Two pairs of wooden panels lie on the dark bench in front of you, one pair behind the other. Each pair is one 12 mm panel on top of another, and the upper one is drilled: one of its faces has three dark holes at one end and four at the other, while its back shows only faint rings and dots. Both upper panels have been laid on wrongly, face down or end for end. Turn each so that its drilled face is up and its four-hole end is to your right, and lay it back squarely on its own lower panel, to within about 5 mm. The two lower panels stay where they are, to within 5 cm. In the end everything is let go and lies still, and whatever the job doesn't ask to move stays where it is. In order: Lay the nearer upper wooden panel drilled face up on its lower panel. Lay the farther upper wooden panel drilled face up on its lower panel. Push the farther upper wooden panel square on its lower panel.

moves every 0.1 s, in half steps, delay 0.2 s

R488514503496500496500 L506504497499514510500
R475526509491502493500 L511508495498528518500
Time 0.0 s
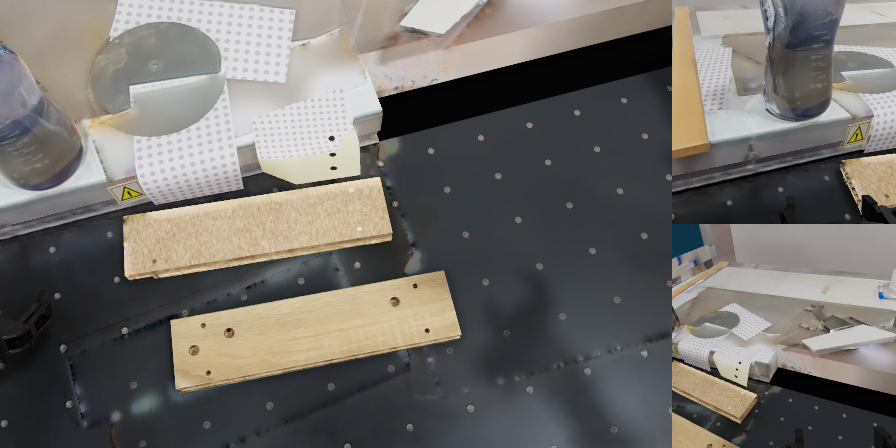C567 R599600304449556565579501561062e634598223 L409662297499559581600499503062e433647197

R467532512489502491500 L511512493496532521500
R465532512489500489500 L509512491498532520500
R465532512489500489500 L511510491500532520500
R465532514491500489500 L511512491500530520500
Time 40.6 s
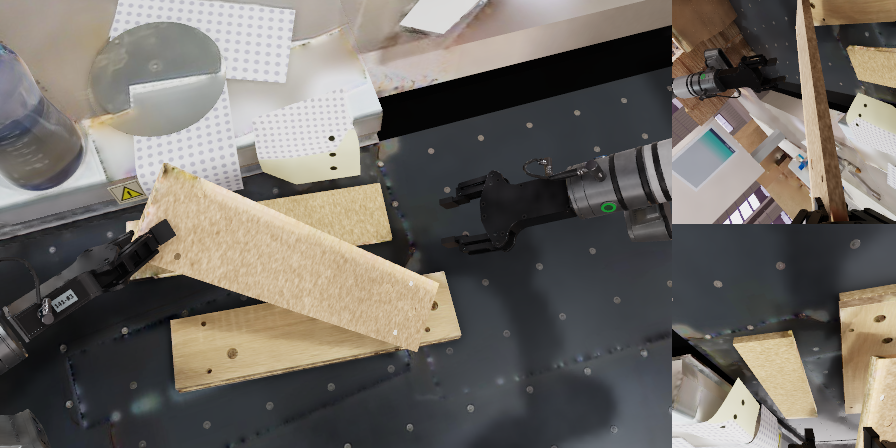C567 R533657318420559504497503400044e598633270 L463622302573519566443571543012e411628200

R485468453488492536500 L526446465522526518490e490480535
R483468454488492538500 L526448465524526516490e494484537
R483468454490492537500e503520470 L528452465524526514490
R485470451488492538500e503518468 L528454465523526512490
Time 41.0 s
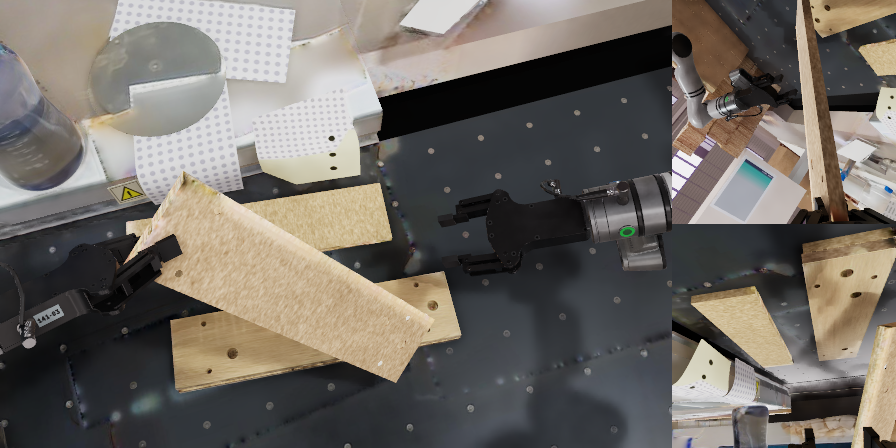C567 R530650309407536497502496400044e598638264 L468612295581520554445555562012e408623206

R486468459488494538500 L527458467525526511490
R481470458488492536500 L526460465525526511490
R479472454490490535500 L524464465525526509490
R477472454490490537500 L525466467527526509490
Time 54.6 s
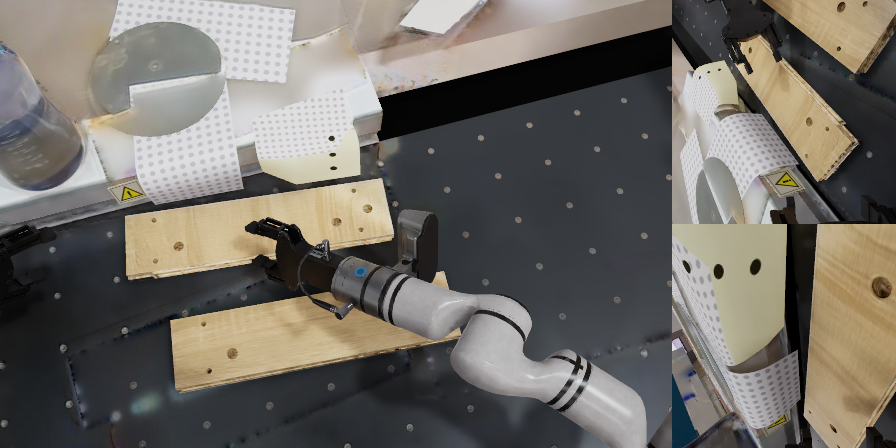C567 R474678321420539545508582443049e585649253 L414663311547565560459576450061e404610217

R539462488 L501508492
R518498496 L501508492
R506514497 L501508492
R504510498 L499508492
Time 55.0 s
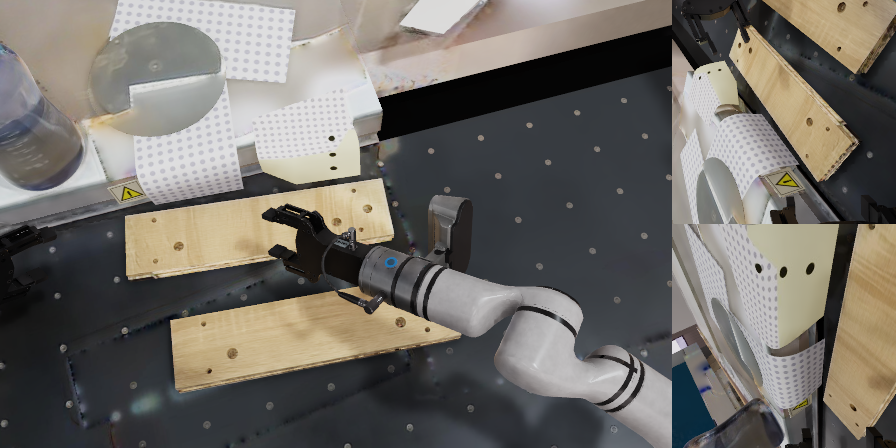C567 R481666319420538545508583445049e592646254 L414663311547564560459576450061e404610217

R504510498 L499508492
R504510500 L501508494
R504510500 L501508494
R504510500 L501508494
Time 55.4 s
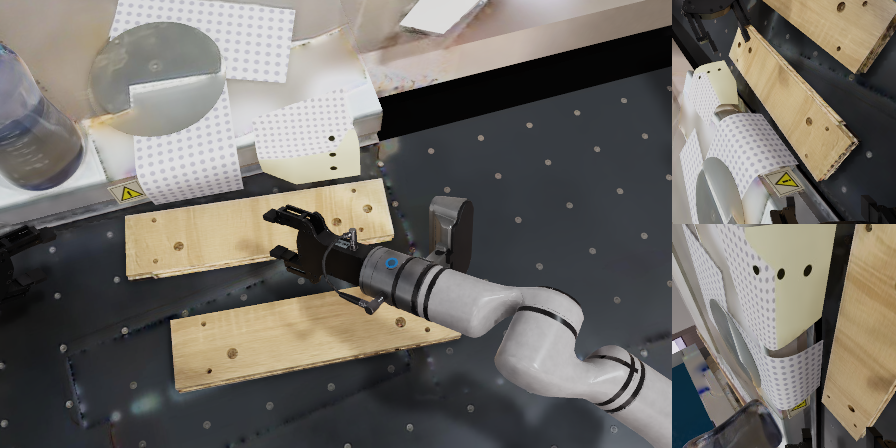C567 R481667319420539545508583444049e592646254 L414663311547565560459576450061e404610217

R504510500 L501508494
R504510500 L503508494
R502508498 L503508492
R502504498 L501508492
L499508492
L501508492
L501508492
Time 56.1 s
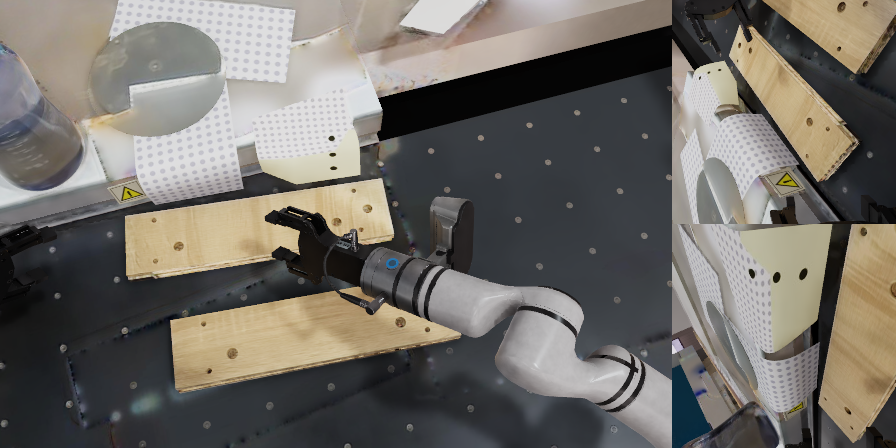C567 R481668319420540545509582444049e592646254 L414663311547564560459576450061e404610217

L501508492
L501508492
L501508492
L509532505496498500500
L518556520498498498500
L531568525
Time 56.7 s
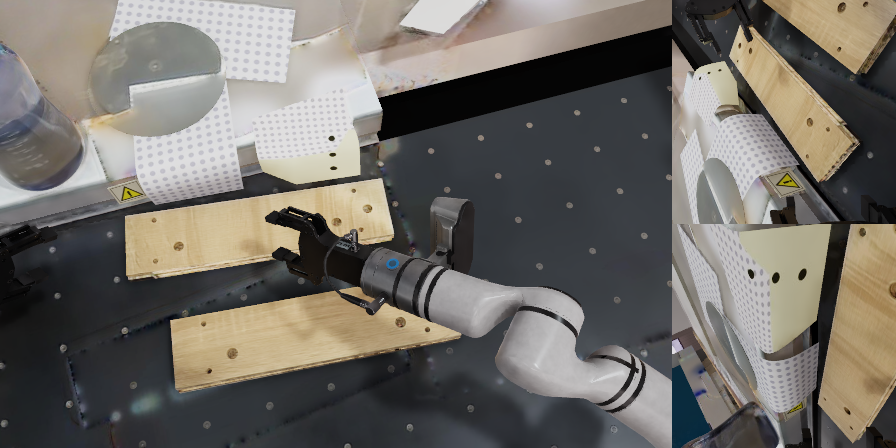C567 R481668319420540545509582444049e592646254 L414663311547565560460576450061e405611218

L535564526500498498500
L524540514
L523538506
L521542508
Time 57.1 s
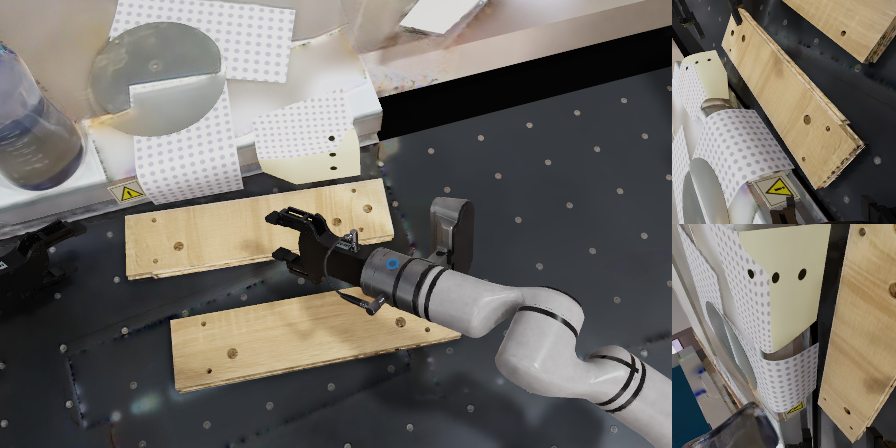C567 R481668319420540545509582444049e592646254 L419673317546563562461577450061e408616221

L525544509
L519526506
L516520502498500498500
L516522500
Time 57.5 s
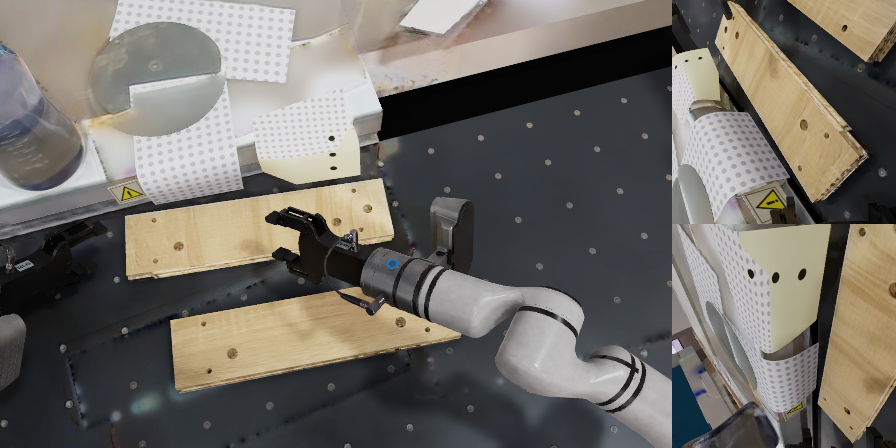C567 R481668319420540545509582444049e592646254 L422679320546563562462577450061e410619223

L518524498
L516522496
L514520497
L514520497
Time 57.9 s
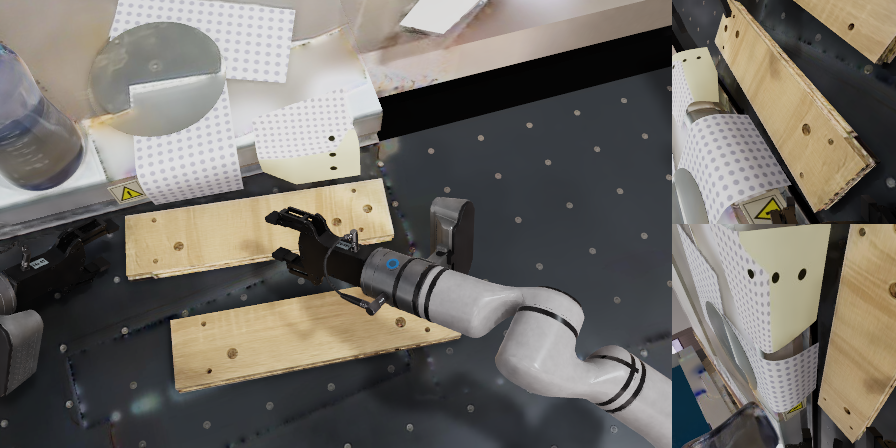C567 R481668319420540545509582444049e592646254 L425682321546563563463578450061e412621224

L514518497500500500500
L513518495
L507516491
L503510492
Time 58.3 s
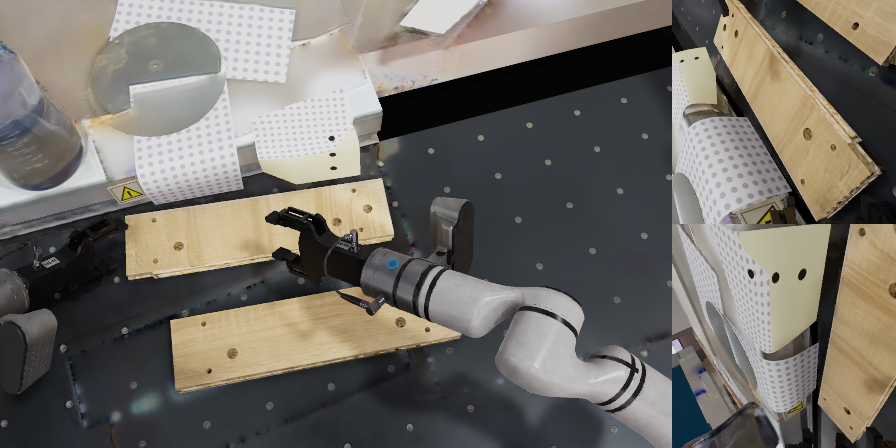C567 R481668319420540545509582444049e592646254 L427684322546562563463578450061e413623223

L501508494
L503508494
L503508494
L503508494
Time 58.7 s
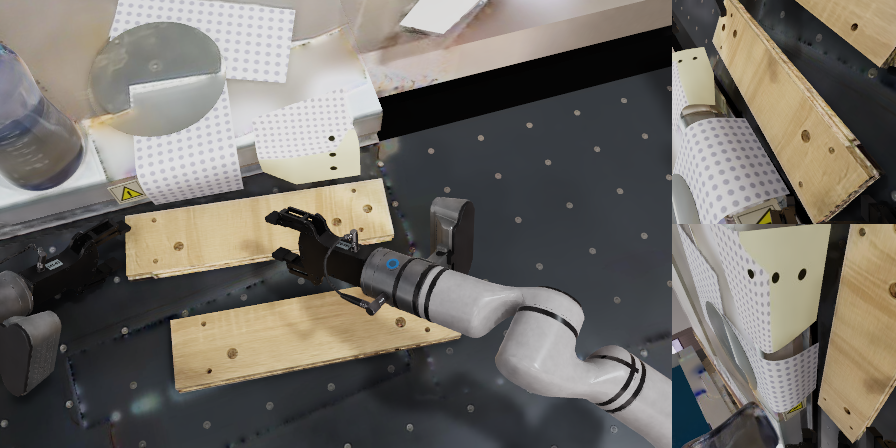C567 R481668319420540545509582444049e592646254 L427685322546562564463578450061e413623223

L503508492
L503506494
L503506494
L501508492
L503508492
L503508492
L501508492
L501508492
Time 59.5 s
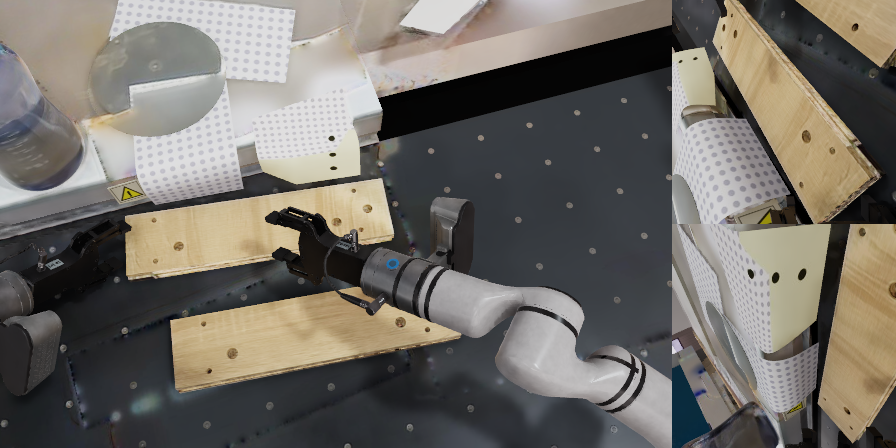C567 R481668319420540545509582444049e592646254 L427684322546562564463578450061e413623223

L501508492
L501508494
L503508494
L503506494
L503506494
L503506492
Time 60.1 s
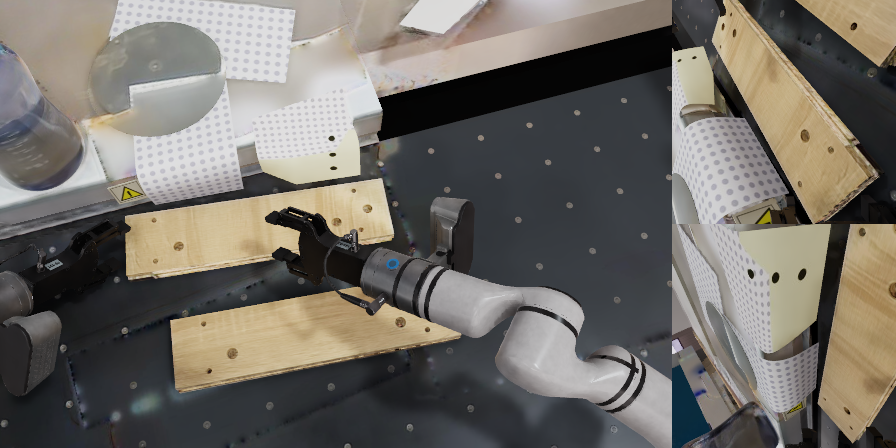C567 R481668319420540545509582444049e592646254 L427685322546562564463578450061e413623223

L503506494
L503506494
L503508492
L503506492
L501508492
L501508492
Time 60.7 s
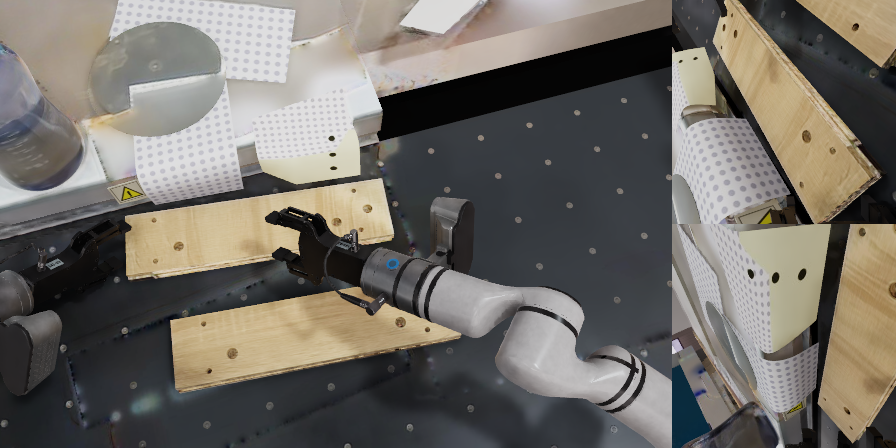C567 R481668319420540545509582444049e592646254 L427684322546562564463578450061e413623223

L501508492
L503508492
L503508492
L505510493
L507512493
L509512491
L507510491
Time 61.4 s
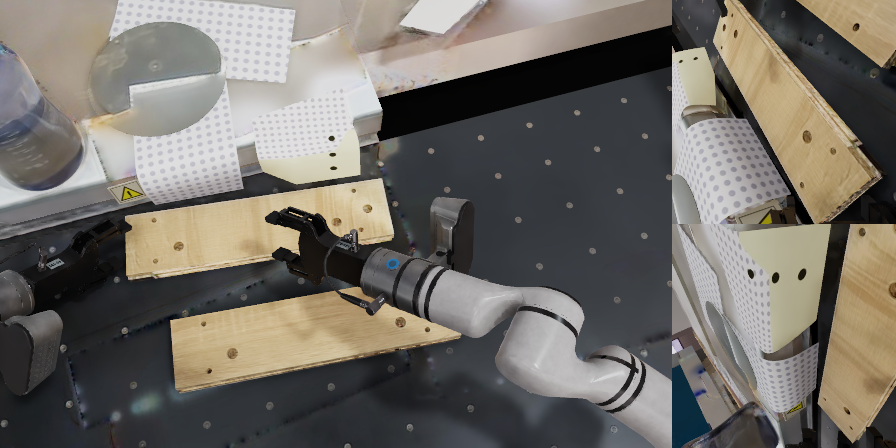C567 R481668319420540545509582444049e592646254 L428685323546562564463578450061e413624223

L505510489
L505510487
L504510485
L504510485
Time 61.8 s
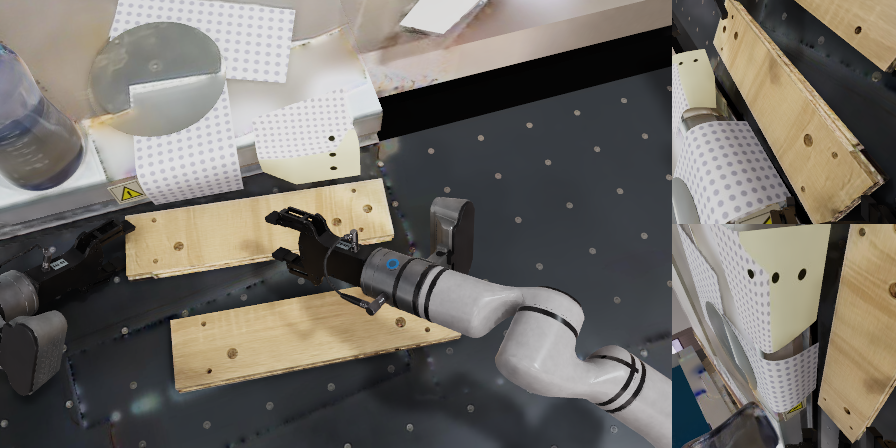C567 R481668319420540545509582444049e592646254 L429685322546562564463579450061e413624222

L503510490
L503510490
L503508492
L503508492
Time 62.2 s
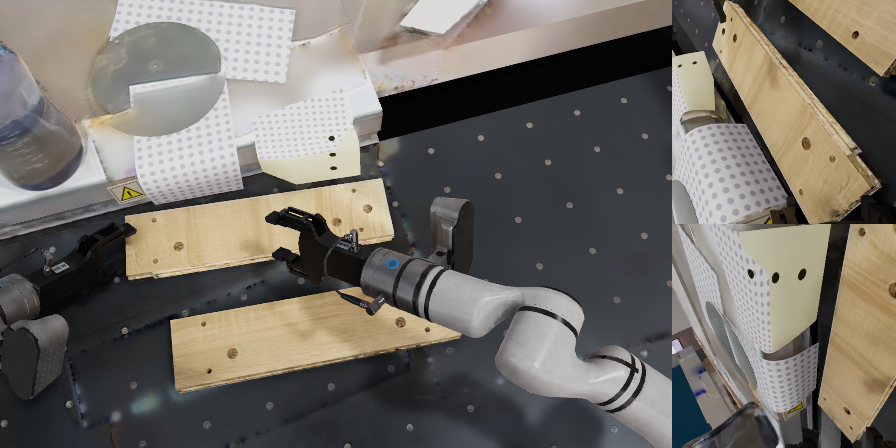C567 R481668319420540545509582444049e592646254 L429685322546562564463579450061e413625221

L501508492
L501508492
L503508492
L503508492
L503508492
L501508492
L501508492
L501508492
L503508492
L503508492
L501506494
L501506494
L503506494
L503504494
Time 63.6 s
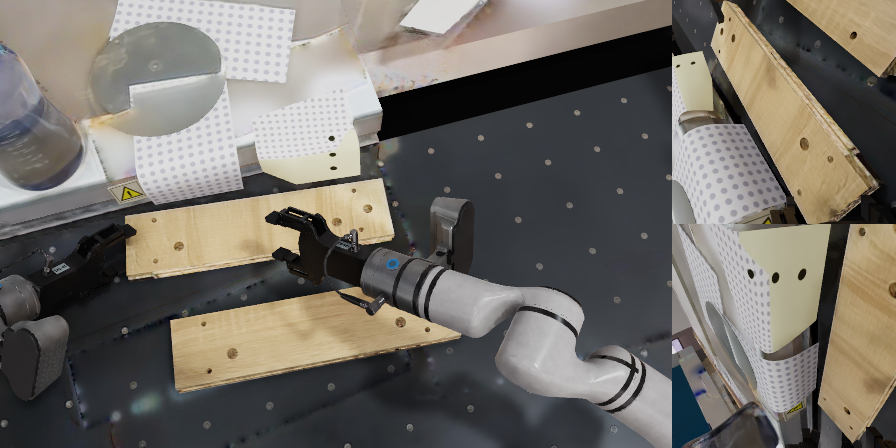C567 R481668319420540545509582444049e592646254 L429685321546562563463578450061e413625221

L503506494
L501506494
L501506494
L503506492
L505506489
L505506489
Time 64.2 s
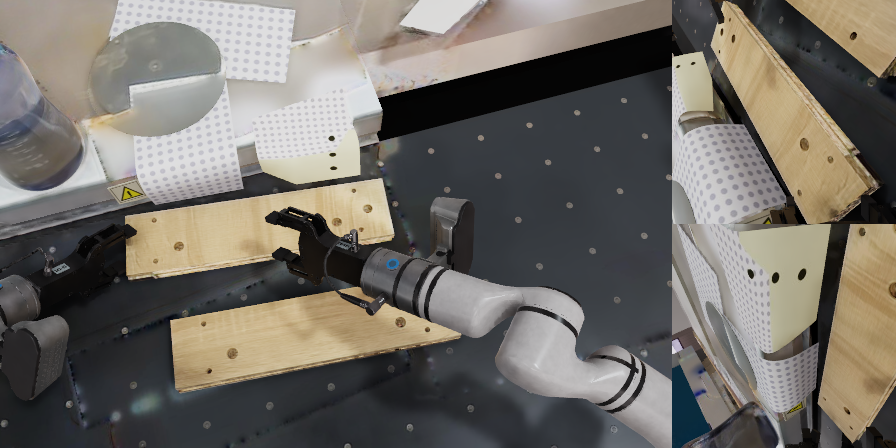C567 R481668319420540545509582444049e592646254 L429685321546562563463578450061e413625221

L505506489
L503504492
L501506492
L501506494
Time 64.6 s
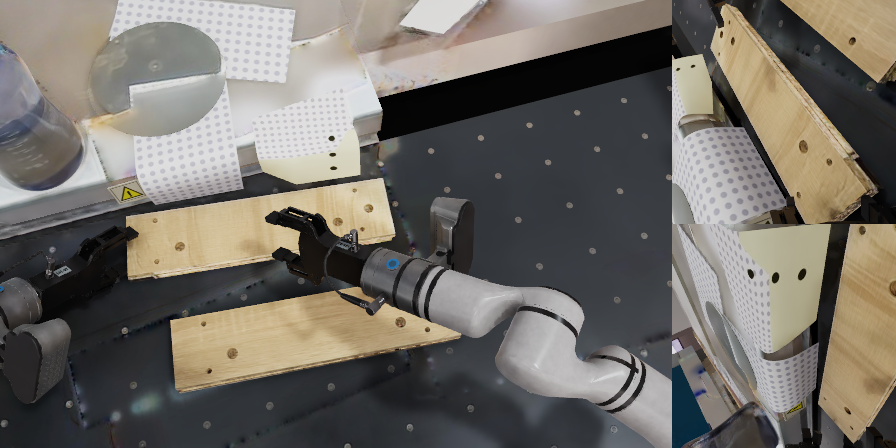C567 R481668319420540545509582444049e592646254 L430685320546562563463578450061e413625220

L501506494
L501504494
L501504494
L500504496
L500504496
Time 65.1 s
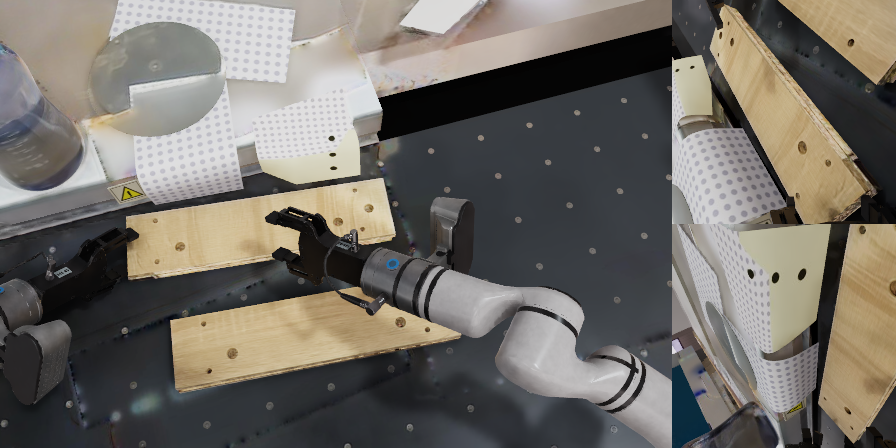C567 R481668319420540545509582444049e592646254 L430685320546562563463578450061e413625219

L502504496
L502502496
L502502496
L500504496
L500504496
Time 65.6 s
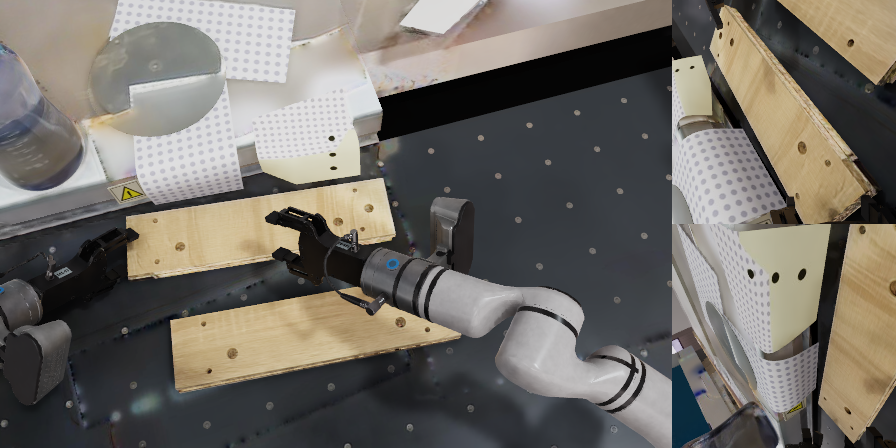C567 R481668319420540545509582444049e593646255 L430686320546562563463578450061e413625219

L500504496
L502502498
L502502498
R527502511504496496500 L502502496
R556502520505494489500 L502502496
R563500527509496489500 L502504496
R561500526509496489500 L500504496
R567504525509494489500 L500504496
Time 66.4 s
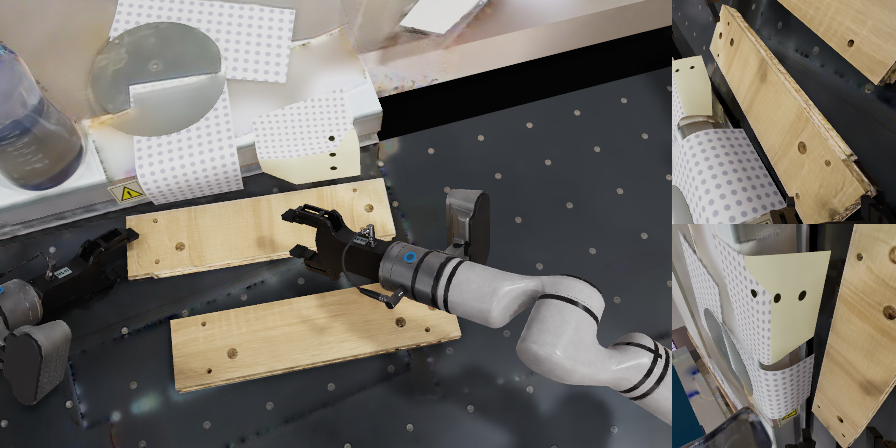C567 R488669321421543544514583445049e599641257 L430685320546562563463578450061e413625219

R563504527507496489500 L500504496
R566508531507496489500e543454507 L502502498
R568508529509494489500e543450507
R564508529505498491500 L502502496
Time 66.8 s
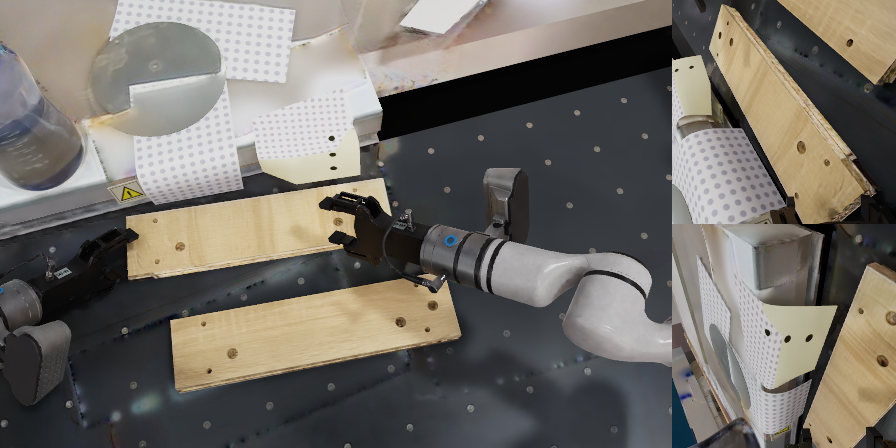C567 R500669325422546542523584451049e609632261 L430686320546562563463578450061e413625219

R564514531505496489500 L502502496
R566516533507496489500 L500504496
R562512537507498491500e518472500 L500504496
R554524532505496491500 L500504496
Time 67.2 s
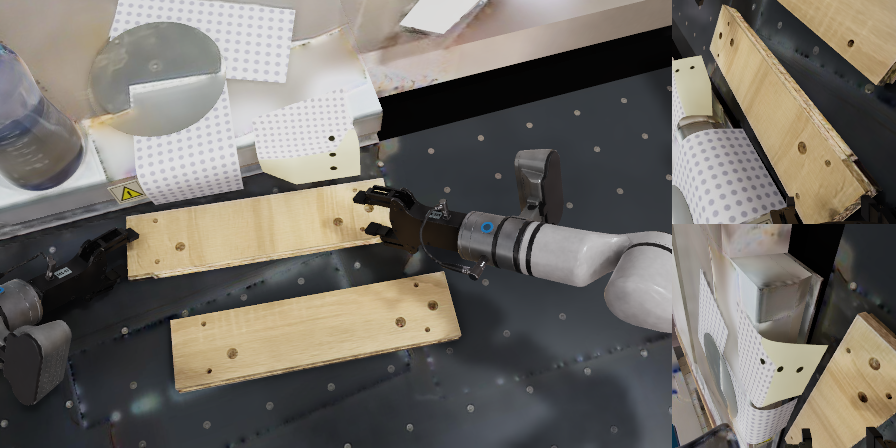C567 R511672329423550541532584457049e616622263 L430686320546562563463578450061e413625219

R554538530503496490500 L502502498
R545538525501498492500
R514538517501498494500 L502502498
R493540509501496494500 L502502496
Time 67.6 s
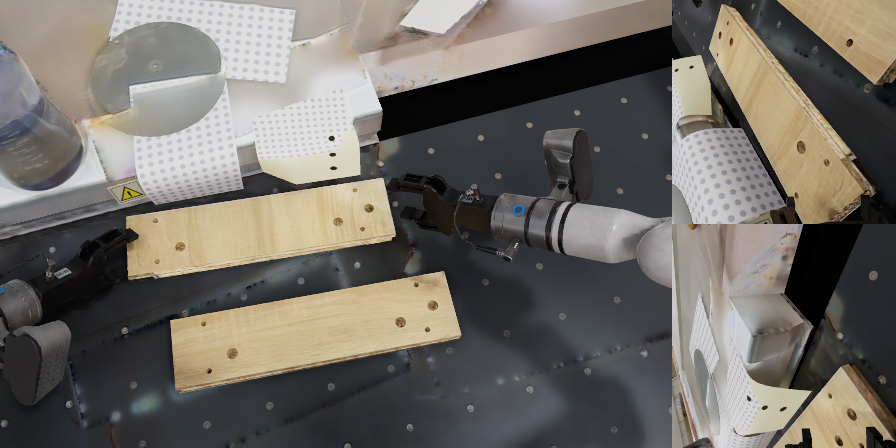C567 R522677336426553541540584463049e618621262 L430686320546562563463578450061e413625219

R482534504504494496500 L502502496
R487526505504496496500
R490524503 L500504498
R492512505 L500504498
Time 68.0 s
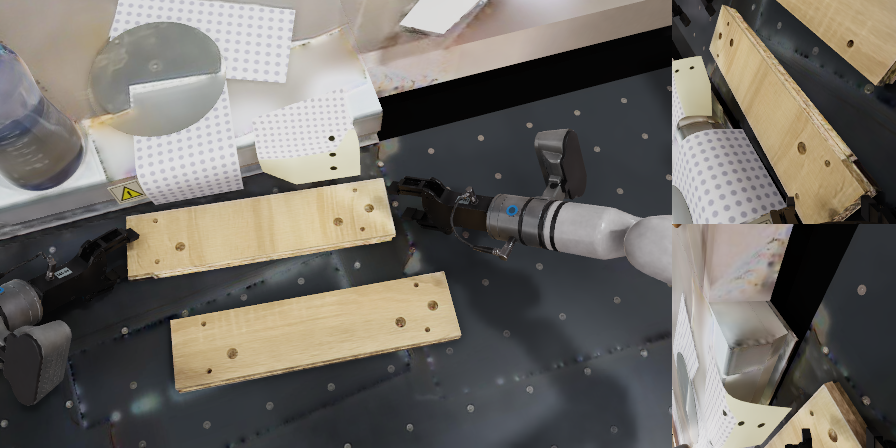C567 R522684338427555540544583466049e614624263 L430686320546562563463578450061e413625219

R490504503
R488500501
R486498502
R484496502
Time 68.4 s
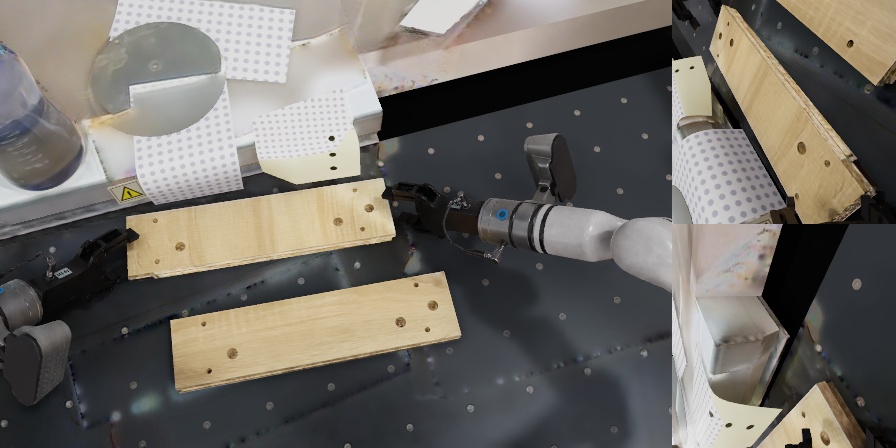C567 R521687338427556539545582466049e613626264 L430686320546562563463578450061e413625219

R484496502
R490496503 L499502494
R494494501 L501502492
R494494501 L501502494
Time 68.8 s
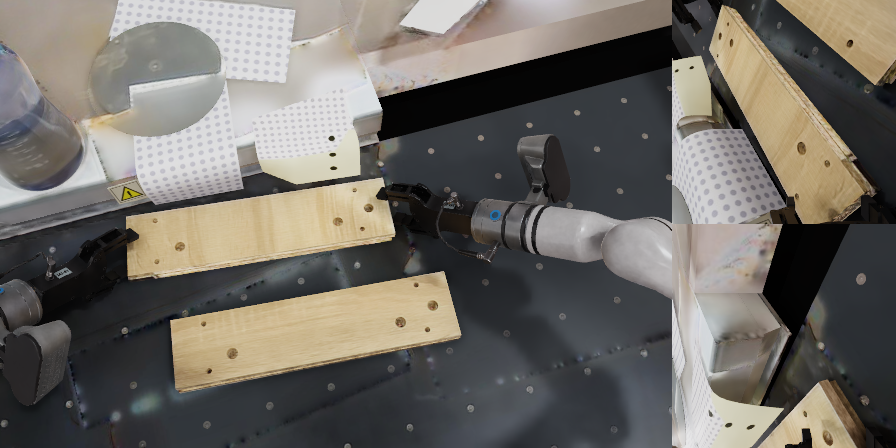C567 R519688338428557540546582466049e612626265 L430686320546563563463578450061e413625219

R494496501 L502502496
R496496500
R496496500
R496496500
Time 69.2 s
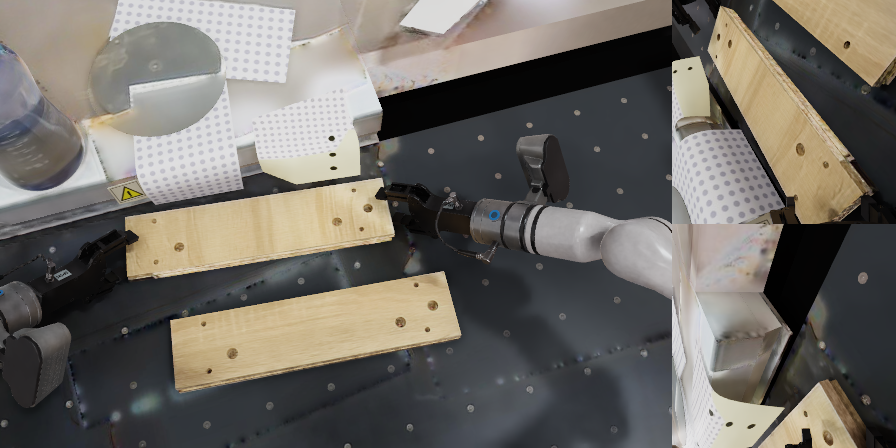C567 R519687338428556540546582466050e612626265 L430686319546563563463578450061e413626219

R496496500
R496496500
R496496500
R496496500
R496496500
R496498500
R496498500
R496498500
R496498500
R496498500
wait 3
L494500499
L488498497
R508500501 L473474489500506500500
R518502502 L456450483500510502500
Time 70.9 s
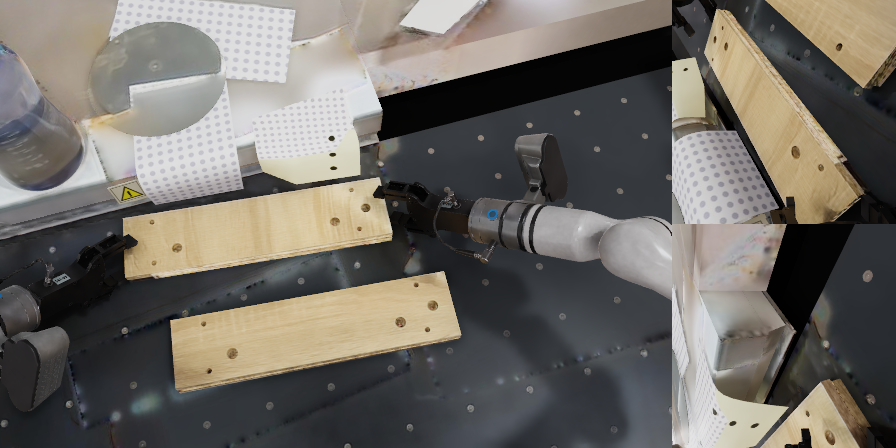C567 R518687338427556540545583467050e612626265 L429687317546563562462577449061e412625219

R520504502 L457452489502506502500
R532486497500500496512 L465448478502508502500
R542462495500500496512 L471440459500512502500
R541448490502502496508 L470432449500512504500
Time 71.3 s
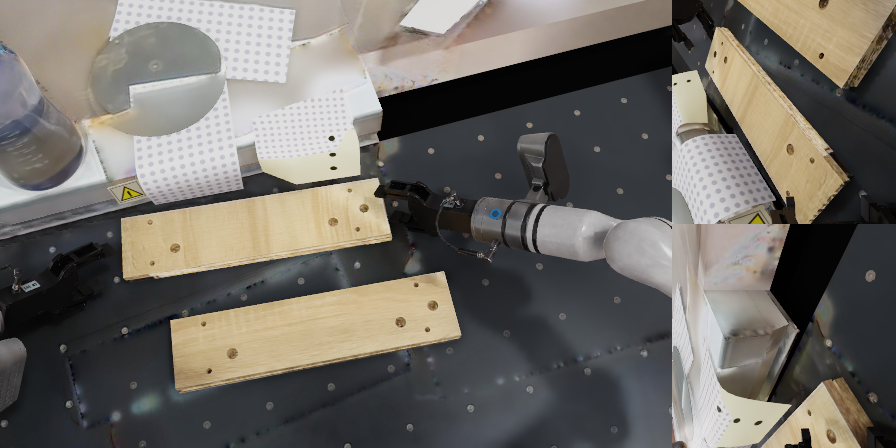C567 R519685338426555539545583467052e613625265 L424681312551565557459576450061e409619220

R536450480 L474434446502514504500
R530448477 L479438440502514504500
R530446479 L482438442500512502500
R521470490 L486460467502506502500
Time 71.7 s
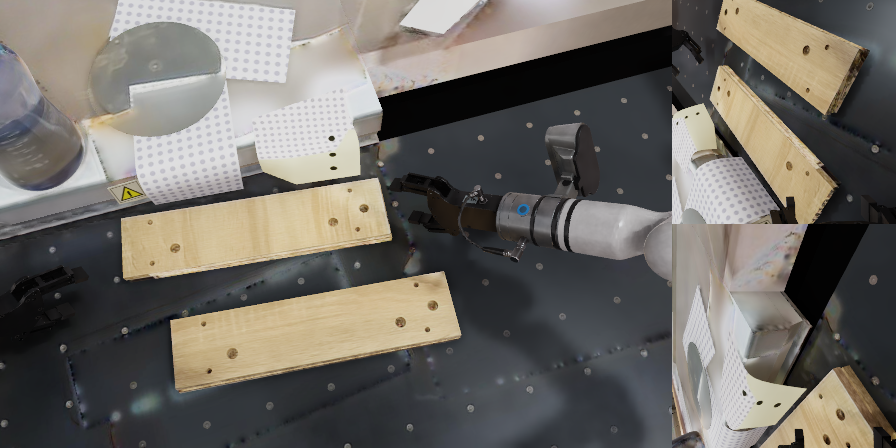C567 R524675334427556539545583466061e619617263 L421670300556566550453575454061e405613216

R516494500e507496491 L488480497
R512504503e501506492 L493492507
R508506499 L495492509
R508506499 L495492511
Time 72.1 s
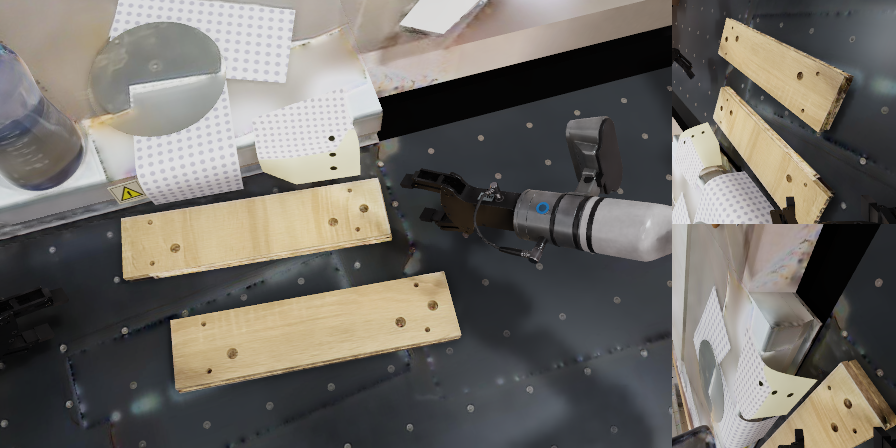C567 R526669332427556540545583468061e623612261 L419665293558566547450575456061e403610213

R506504501 L493492511
R506506501 L493492511
R508506501 L495490511
R508504501 L495490513
